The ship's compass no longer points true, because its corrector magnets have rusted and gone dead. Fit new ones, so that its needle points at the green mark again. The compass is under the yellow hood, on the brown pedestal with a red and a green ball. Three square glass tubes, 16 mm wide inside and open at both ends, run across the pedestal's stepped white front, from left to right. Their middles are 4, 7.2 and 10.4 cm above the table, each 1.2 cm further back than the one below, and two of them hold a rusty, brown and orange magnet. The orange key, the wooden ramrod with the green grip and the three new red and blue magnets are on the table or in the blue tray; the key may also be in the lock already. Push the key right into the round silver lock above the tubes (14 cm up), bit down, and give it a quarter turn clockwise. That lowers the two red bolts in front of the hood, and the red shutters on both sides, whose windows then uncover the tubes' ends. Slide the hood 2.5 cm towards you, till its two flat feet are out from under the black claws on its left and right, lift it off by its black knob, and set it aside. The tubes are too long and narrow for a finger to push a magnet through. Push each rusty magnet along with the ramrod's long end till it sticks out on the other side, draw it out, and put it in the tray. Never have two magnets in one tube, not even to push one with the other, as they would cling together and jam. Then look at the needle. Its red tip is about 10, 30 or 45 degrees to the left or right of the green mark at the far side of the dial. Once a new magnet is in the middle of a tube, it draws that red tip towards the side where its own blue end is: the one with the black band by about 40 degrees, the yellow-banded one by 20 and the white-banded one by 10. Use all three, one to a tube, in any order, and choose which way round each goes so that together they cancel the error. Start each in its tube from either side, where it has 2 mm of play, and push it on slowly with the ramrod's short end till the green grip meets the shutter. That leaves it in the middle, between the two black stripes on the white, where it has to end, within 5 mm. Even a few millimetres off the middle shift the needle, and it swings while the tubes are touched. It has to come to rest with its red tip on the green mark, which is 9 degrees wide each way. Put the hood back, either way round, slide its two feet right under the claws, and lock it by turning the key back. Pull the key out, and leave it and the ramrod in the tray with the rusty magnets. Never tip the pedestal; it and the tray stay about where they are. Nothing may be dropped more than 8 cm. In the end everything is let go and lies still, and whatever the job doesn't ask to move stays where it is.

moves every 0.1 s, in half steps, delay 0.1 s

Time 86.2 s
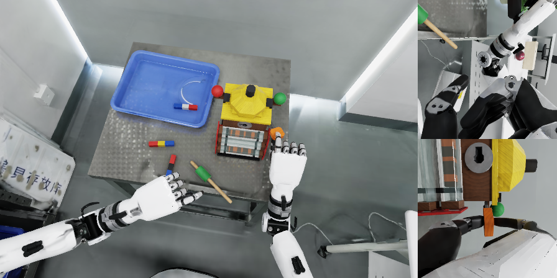C566 R540662325492505600502400505010e560683209 L489659285584553494553415493043e369661243

R486502500
R500500500
R500500500500500500500
hold
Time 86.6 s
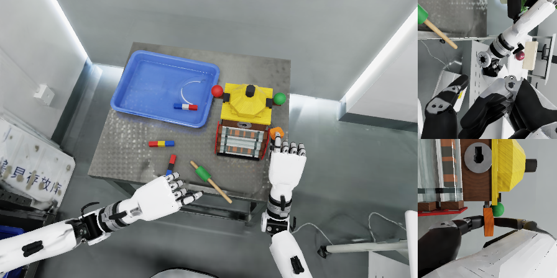C566 R540661325493505600502400505010e560683209 L489659285584553494553415493043e369661243

hold
hold
hold
R500500500500500500509
hold
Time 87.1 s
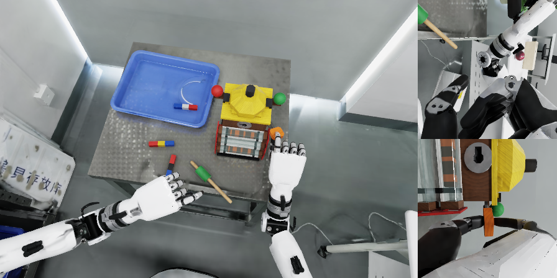C566 R540661325493505600502400505010e560683209 L489659285584553494553415493043e369661243

hold
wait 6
R500500500500500500514
hold
R498500500500500500495
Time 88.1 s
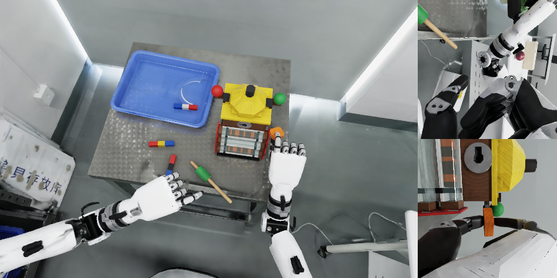C566 R540661325493505600502400505013e560683209 L489659285584553494553415493043e369661243

R500500500500500500493
hold
hold
hold
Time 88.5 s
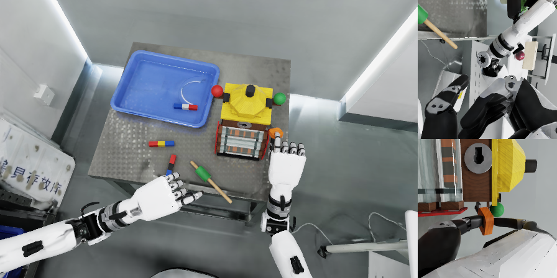C566 R540661325493505600502400505011e560683209 L489659285584553494553415493043e369661243

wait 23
R500500500500500500493
R500500500500500500493
R500500500500500500494
R500500500500500500494
R500500500500500500494
R500500500500500500514
hold
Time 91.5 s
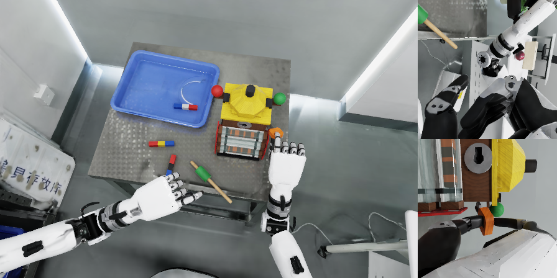C566 R540661325493505600502400505011e560683209 L489659285584553494553415493044e369661243

hold
R500500500500500500494
R500500500500500500493
hold
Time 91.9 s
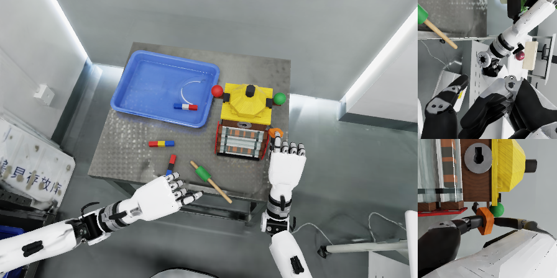C566 R540661325493505600502400505013e560683209 L489659285584553494553415493044e369661243

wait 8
R496500499
R494500499
R492500501
R490502501
R488502500
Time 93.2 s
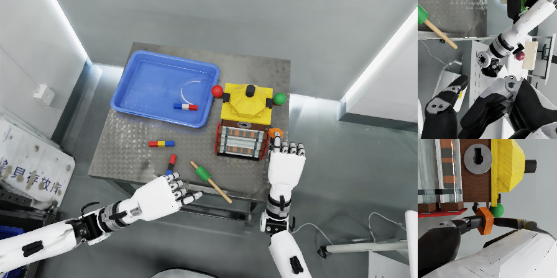C566 R539661325493505600502400505012e560683209 L489659285584553494553415493044e369661243

R488502500
R490500501
R490500499
R490500499
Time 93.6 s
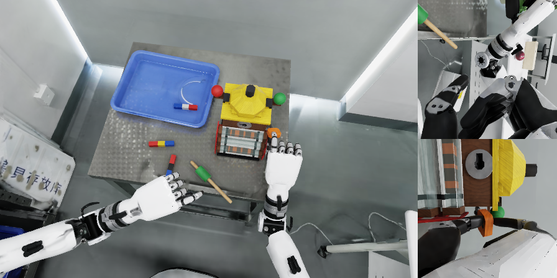C566 R538662325493505600502400505012e559684210 L489659285584553494553415493044e369661243

R488500498
R492500501
R494500499
hold
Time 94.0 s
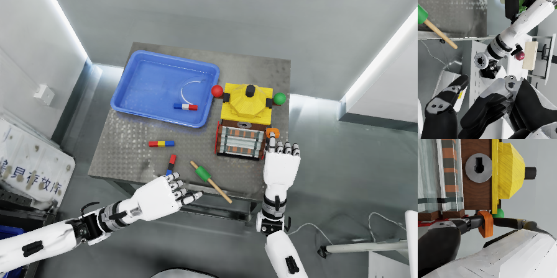C566 R537662325493505600502400505012e558684210 L489659285584553494553415493044e369661243

hold
R500500500500500500491
R502500500500500500491
R502500500500500500494
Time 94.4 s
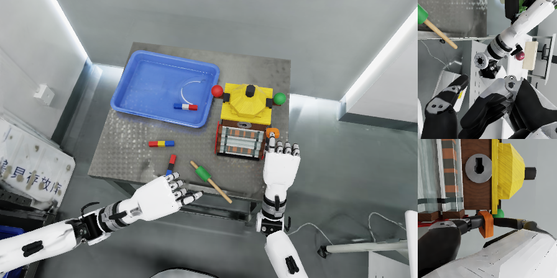C566 R537662325493505600502400505011e559684209 L489659285584553494553415493044e369661243

R500502500500500500494
R500500500500500500494
hold
R496500481
R493500463
R477504463
R465506475
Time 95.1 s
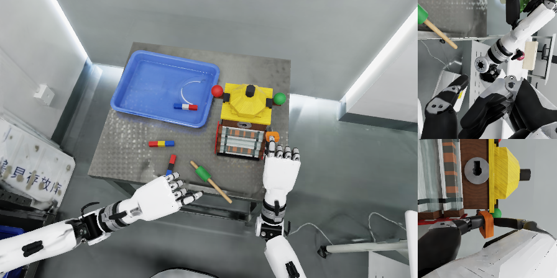C566 R535661321493505600502400505011e559684207 L489659285584553494553415493044e369661243

R459502492
R459502503
R473500504
R492498503
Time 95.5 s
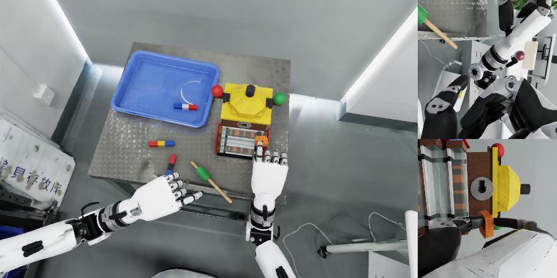C566 R528662320492505600502400505011e556686206 L489659285584553494553415493044e369661243

hold
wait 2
R506476499
R512454498
R518442504
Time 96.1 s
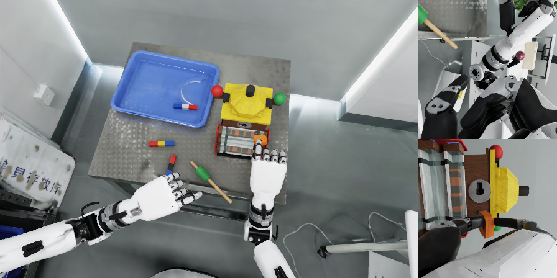C566 R528659320493506600503400506011e557685207 L489659285584553494553415493044e369661243

R523450511
R519468521
R514488528
R507498521
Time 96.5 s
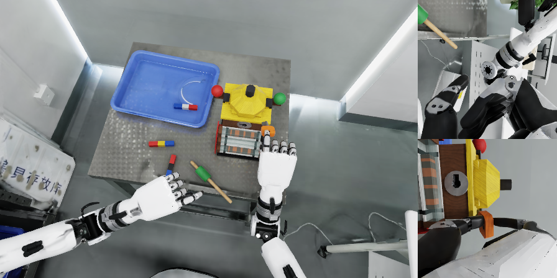C566 R532652323493506600502400506011e560683209 L489659285584553494553415493044e369661243

R501496508
hold
hold
hold
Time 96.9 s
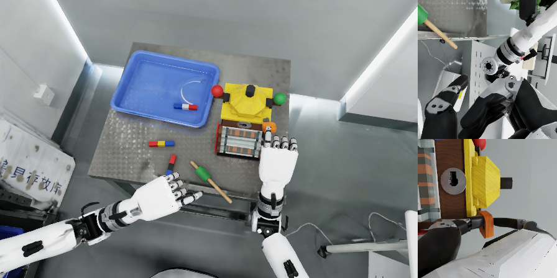C566 R532651324493505600502400505010e560683211 L489659285584553494553415493044e369661243

R500504500
R500508500
R500508500
R500510498
R500510498
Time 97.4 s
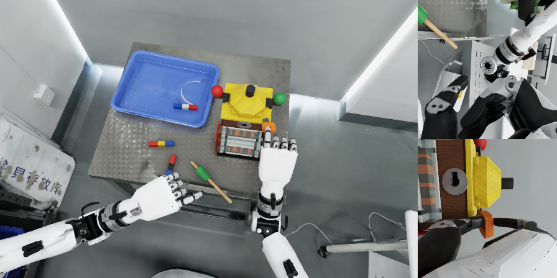C566 R532652324493505600502400505010e559683211 L489659285584553494553415493044e369661243

R500512498
R501512496
R501514496
R500516498
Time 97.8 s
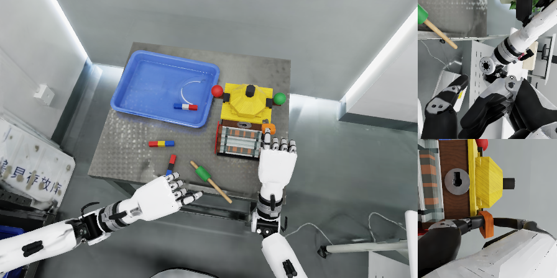C566 R532653324493504600502400504010e559683211 L489659285584553494553415493044e369661243

R500516498
R502518500
R502520500
R502522500
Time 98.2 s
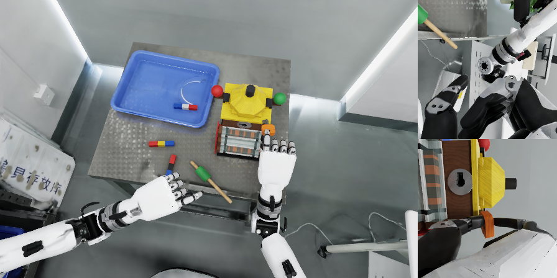C566 R532654324493503600501400503010e559683210 L489659285584553494553415493044e369661243

R502518500
R500516500
R500516500
R502514500
R502514500
R502514500
R500514500
R500514500
R502518500
R500520500
R500524500
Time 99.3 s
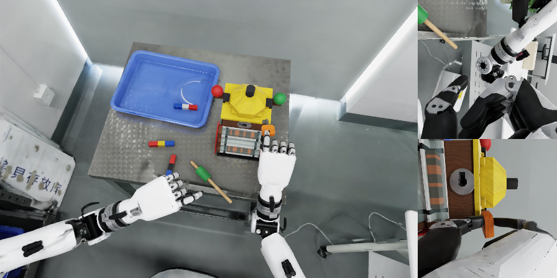C566 R532655323493503600501400503010e558684210 L489659285584553494553415493044e369661243

R500526500
R500528500
R500528500494500501495
R500528500494500501495
